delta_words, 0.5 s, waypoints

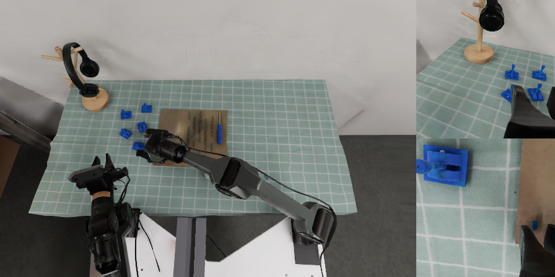R -202 882 277, -20 97 9, 98 21 -3, 15. L -333 704 219, -28 31 91, 96 2 29, 26. Camera 910, 0 92 38, 100 0 0

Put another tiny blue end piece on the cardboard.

R right 177 up 25 away 13 tipaway 1 ccw 34 tipright 8 open 1 L right 0 tipaway 0 close 1
